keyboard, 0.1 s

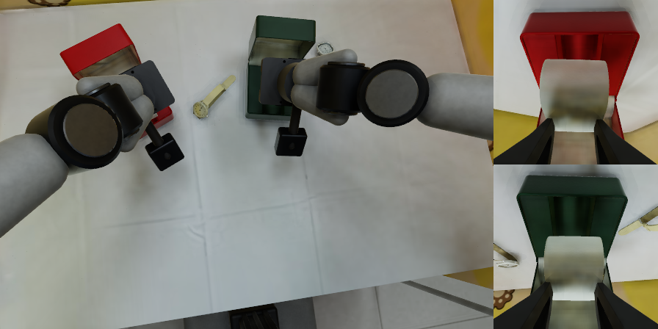R 126 513 219, -1 91 42, -100 -1 0, 35. L -122 518 182, -22 91 36, -84 1 -54, 32. Camera 627, 13 98 14, 99 -13 0

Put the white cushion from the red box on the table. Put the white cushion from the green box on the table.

R> a1 x6 L> x5
